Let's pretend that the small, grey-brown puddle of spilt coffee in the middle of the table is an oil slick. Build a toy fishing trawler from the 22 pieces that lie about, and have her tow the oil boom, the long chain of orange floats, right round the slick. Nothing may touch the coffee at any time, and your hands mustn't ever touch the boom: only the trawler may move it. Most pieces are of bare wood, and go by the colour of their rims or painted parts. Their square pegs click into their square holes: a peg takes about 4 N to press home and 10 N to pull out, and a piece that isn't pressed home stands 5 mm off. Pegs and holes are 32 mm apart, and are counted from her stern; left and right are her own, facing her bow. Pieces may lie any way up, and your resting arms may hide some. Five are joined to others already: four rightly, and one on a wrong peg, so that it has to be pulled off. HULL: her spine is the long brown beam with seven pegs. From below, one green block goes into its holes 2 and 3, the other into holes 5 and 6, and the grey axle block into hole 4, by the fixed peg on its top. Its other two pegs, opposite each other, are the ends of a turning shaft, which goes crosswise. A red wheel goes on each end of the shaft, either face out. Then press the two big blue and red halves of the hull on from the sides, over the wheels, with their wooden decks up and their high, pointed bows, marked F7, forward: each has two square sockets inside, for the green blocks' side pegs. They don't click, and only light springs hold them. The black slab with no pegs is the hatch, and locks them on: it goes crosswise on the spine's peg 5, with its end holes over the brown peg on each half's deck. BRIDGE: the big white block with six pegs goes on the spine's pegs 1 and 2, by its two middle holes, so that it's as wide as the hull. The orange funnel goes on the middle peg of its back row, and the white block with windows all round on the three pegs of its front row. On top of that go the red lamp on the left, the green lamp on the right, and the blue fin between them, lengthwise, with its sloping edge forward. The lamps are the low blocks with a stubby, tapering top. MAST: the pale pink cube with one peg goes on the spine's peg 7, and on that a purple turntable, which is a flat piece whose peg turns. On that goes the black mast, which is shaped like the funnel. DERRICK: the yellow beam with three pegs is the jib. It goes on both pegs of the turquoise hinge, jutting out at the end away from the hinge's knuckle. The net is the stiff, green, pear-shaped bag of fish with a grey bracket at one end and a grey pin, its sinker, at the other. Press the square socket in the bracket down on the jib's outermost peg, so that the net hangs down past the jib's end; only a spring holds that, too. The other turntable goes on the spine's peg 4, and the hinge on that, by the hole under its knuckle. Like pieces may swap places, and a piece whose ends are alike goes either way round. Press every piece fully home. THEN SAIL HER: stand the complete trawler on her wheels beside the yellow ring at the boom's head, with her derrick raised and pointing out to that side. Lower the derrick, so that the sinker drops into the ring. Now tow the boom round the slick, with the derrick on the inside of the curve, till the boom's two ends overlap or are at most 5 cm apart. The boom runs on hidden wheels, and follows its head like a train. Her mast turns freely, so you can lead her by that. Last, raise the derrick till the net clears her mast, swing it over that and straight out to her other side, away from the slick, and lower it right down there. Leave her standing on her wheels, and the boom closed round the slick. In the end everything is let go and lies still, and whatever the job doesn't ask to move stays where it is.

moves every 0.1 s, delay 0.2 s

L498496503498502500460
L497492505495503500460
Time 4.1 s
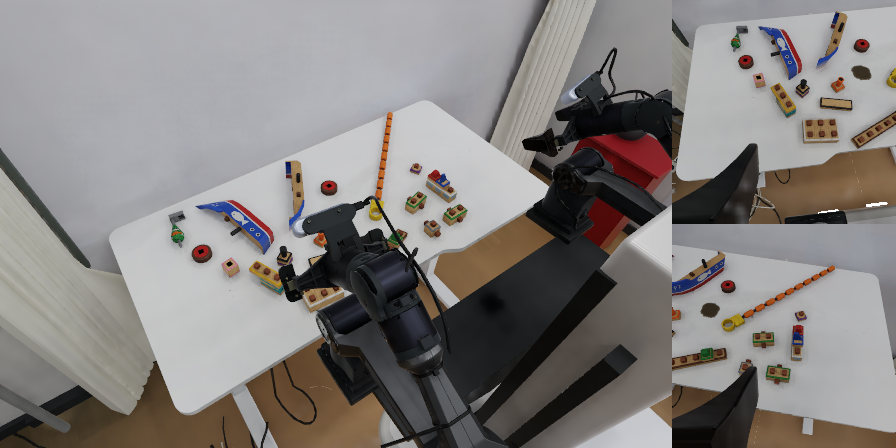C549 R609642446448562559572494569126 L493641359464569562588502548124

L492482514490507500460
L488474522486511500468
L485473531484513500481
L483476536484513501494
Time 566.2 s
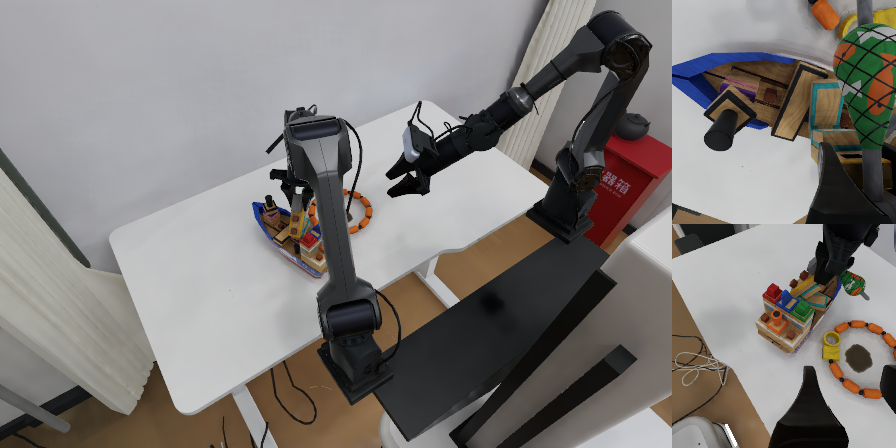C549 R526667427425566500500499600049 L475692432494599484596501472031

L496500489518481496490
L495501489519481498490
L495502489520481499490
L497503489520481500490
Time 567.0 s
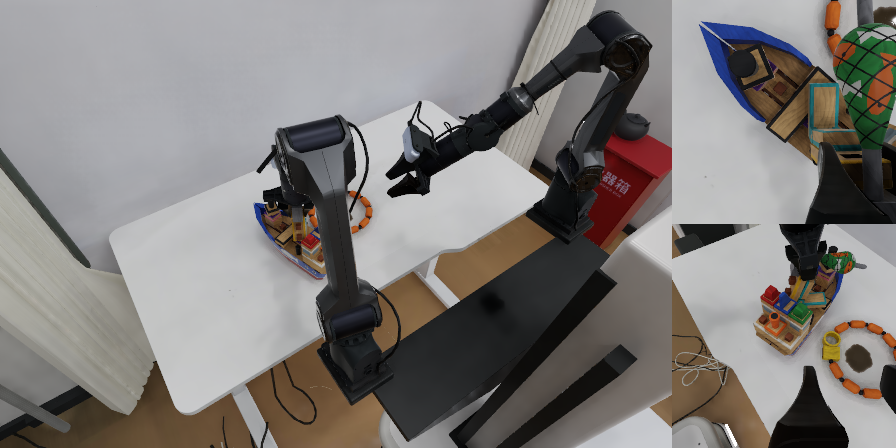C549 R526667427425566500500499600049 L474690426497598521600501508031

L499504498501474500490
L500504498501474500490
L500504498500474500490
L500504498500475500490
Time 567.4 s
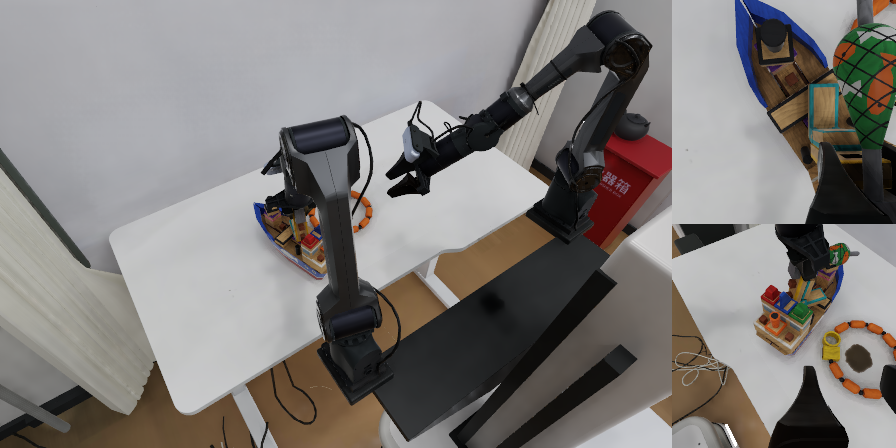C549 R526667427425566500500499600049 L474690426491597523593500537031

L500504499500475500490
L500504499500475500490
L500504500500474500490
L500504500500474500490
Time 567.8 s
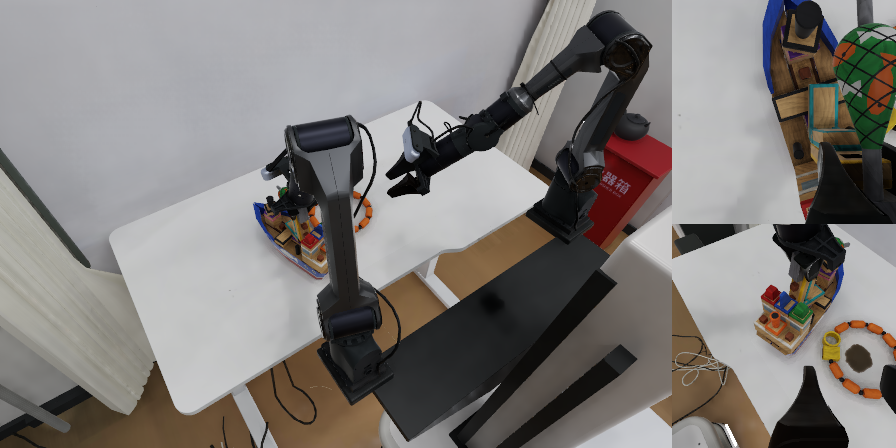C549 R526667427425566500500499600049 L474690426485597520581500559031

L500504500499474500490
L500504500499474500490
L500504501500474500490
L500504501500475500490
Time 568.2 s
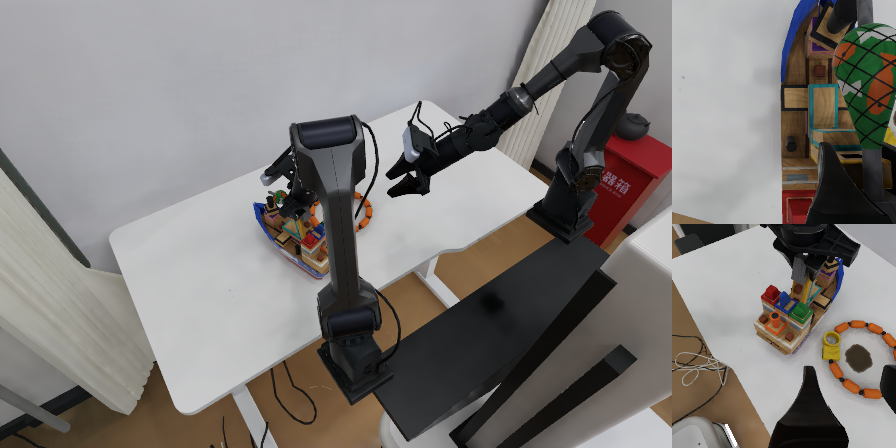C549 R526667427425566500500499600049 L474690426478597514558501582031

L500504501500475499490
L500504501500475499490
L500504501500474499490
L500504501500474499490
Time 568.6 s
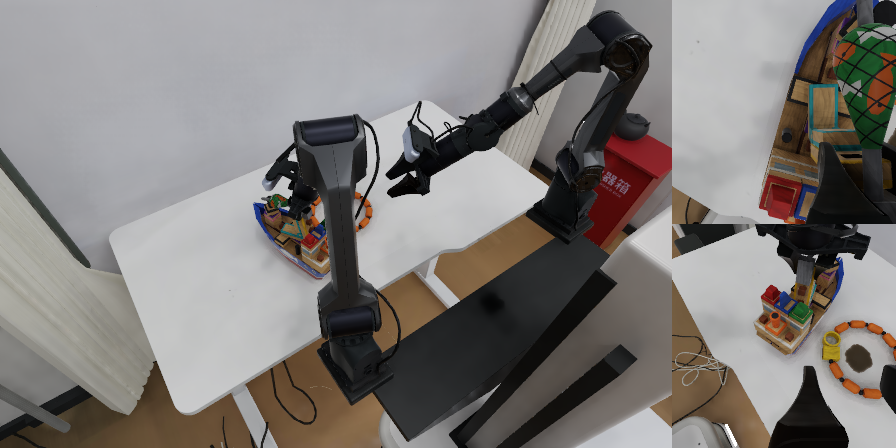C549 R526667427425566500500499600049 L474690427475596509536501593031

L500504501500474499490
L500504501500474499490
L501504500500474498490
L498504499500475493490
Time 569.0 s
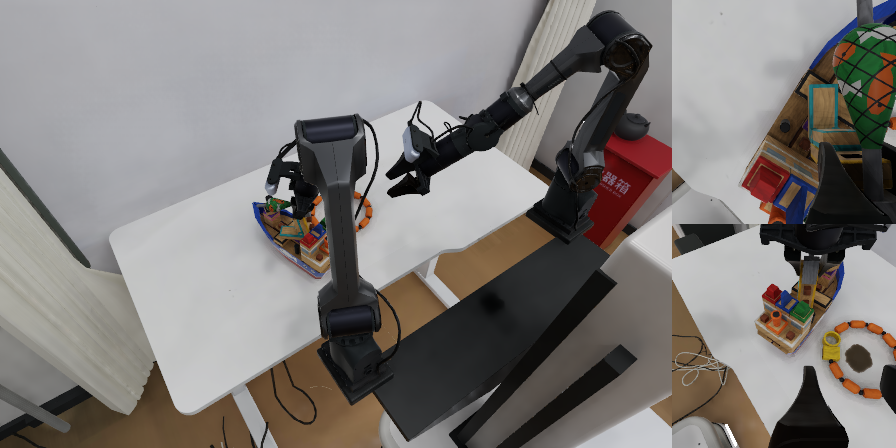C549 R526667427425566500500499600049 L474690427473596501505501600031

L496504498501477488490
L495504498503478485490
L494505497504478484490
L495505496505479484490
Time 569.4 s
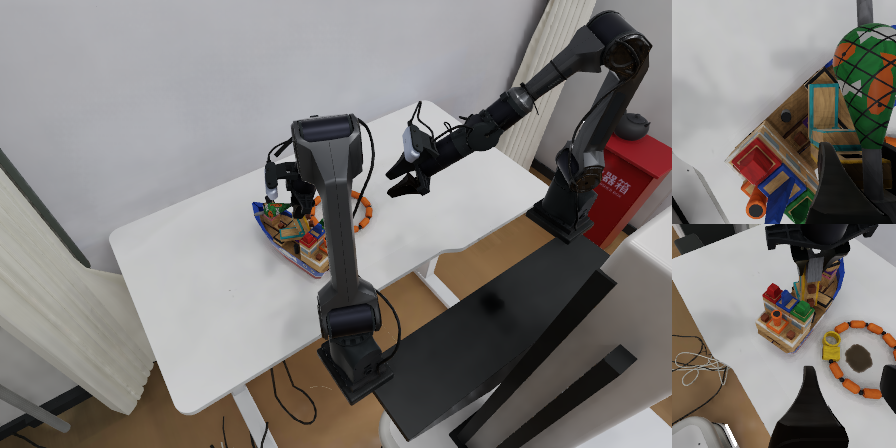C549 R526667427425566500500499600049 L472690427480598495479500598031

L495506496505480484490
L496506495506480485490
L496506494507480486490
L497507493508480487490
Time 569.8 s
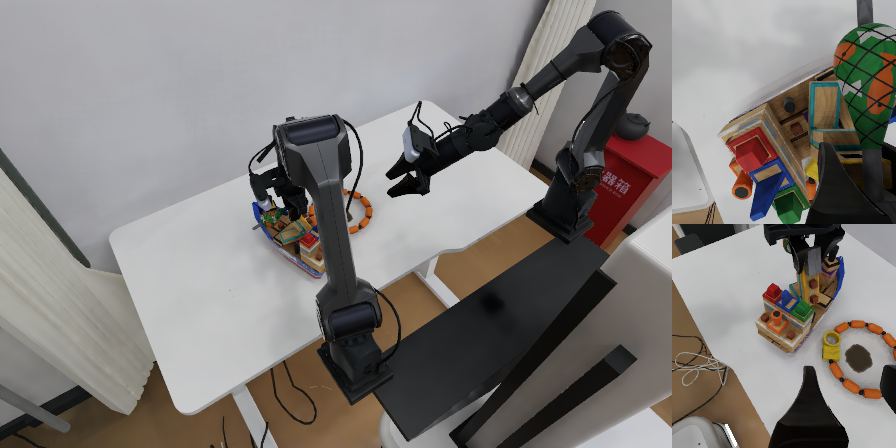C549 R526667427425566500500499600049 L470691426497600498456500590031

L498507492510480487490
L498507492511480488490
L498507492511480489490
L498507492513482489490
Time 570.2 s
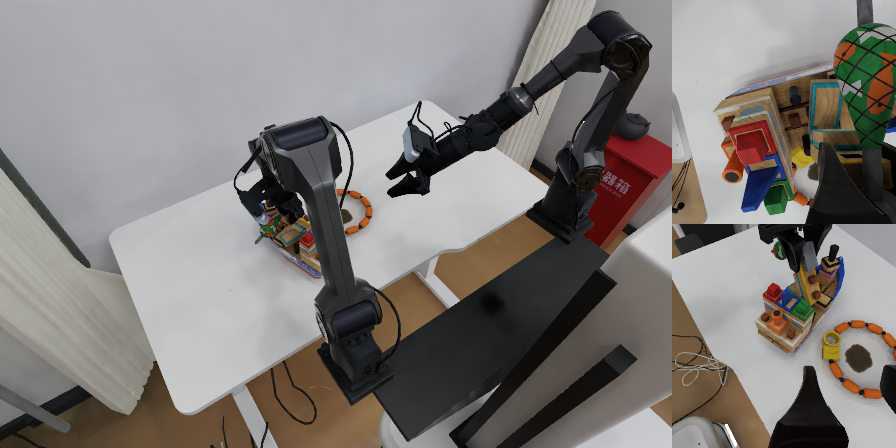C549 R526667427425566500500499600049 L468692424511599508436501577031

L498508492514485488490
L496510492517491487490
L495511492519496486490
L494513492520499486490
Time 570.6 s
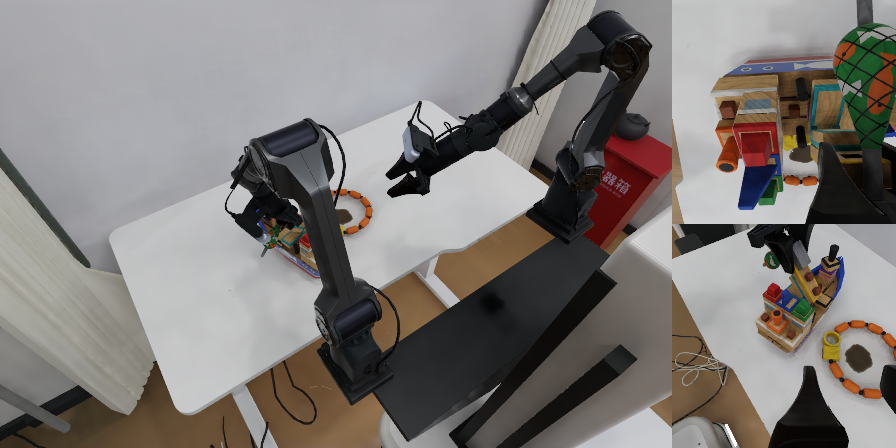C549 R526667427425566500500499600049 L466694421522594525423501564031

L494514493520499486490
L493515494520499487490
L494515495518499487490
L496512496513499491490
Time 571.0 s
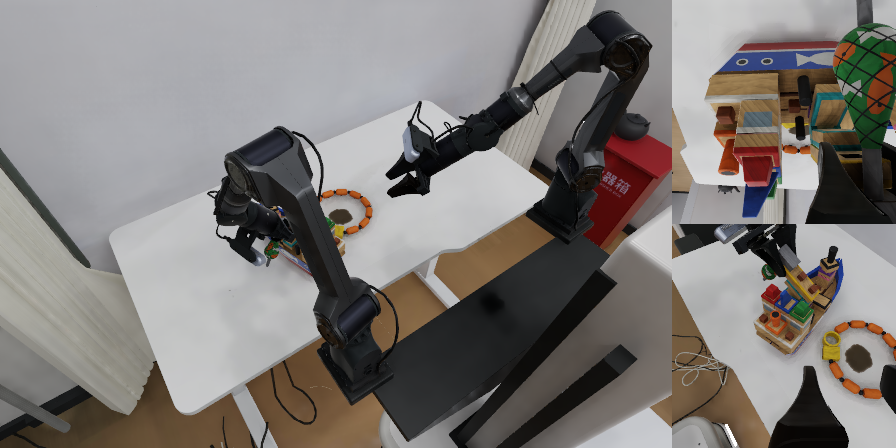C549 R526667427425566500500499600049 L465697418537581545422501562031

L497511498511499493490
L497510498510499494490
L497511498510500493490
L497509499508500495490
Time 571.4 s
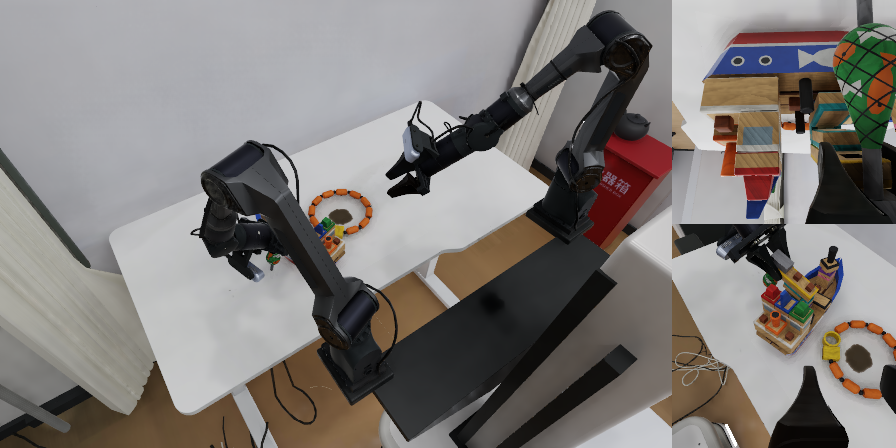C549 R526667427425566500500499600049 L464700416546567558422501562031

L497509501510500494490
L495509502513499492490
L494507503513499492490
L495505504511499494490
